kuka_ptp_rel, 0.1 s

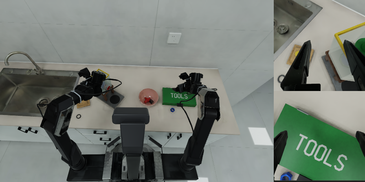R joints -7 111 -76 8 18 -22, 475 -336 121, 60 24 -76, 37 -93 0, 98. L joints -28 97 -78 17 53 -36, 418 282 273, 72 49 -48, 56 -83 0, 49. Camera -95 -14 981, 52 -1 -85, 0 -100 1

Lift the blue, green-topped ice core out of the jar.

R: PTP_REL {A1 -2.21, A2 0.39, A3 1.09, A4 -3.75, A5 0.92, A6 0.85}
R: GRIP(98.6)
L: PTP_REL {A1 -0.28, A2 -0.54, A3 0.50, A4 -2.13, A5 -1.63, A6 2.66}
L: GRIP(50.4)
